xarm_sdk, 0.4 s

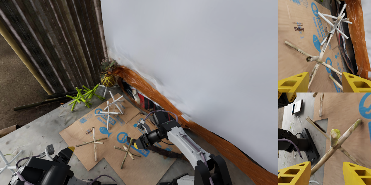R 197 3 154, -14 80 -59, 53 -44 -73, 39. L 177 353 131, 84 -43 -32, 11 -45 89, 39. Camera -57 23 887, 64 -4 -77, -3 -100 3
right.set_servo_cartesian([197.1, 3.3, 153.9, -128.9, -21.2, 26.6])
right.set_gripper_position(349)
left.set_servo_cartesian([176.8, 353.2, 131.4, 109.7, -19.4, 56.2])
left.set_gripper_position(357)

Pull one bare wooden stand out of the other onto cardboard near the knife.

right.set_servo_cartesian([205.6, -2.4, 176.1, -129.4, -24.5, 27.1])
right.set_gripper_position(361)
left.set_servo_cartesian([176.9, 353.3, 131.3, 109.7, -19.5, 56.2])
left.set_gripper_position(361)
